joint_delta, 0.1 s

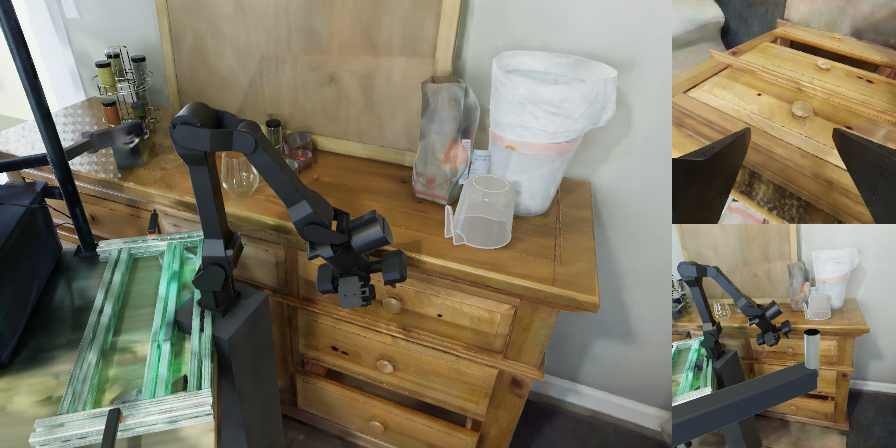R joints -69 88 33 -5 -21 102, 173 -269 -52, 50 -30 -81, -15 90 -42, 74. Camera -513 -507 591, 75 36 -56, 43 -90 0

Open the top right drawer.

R514656458728486583501
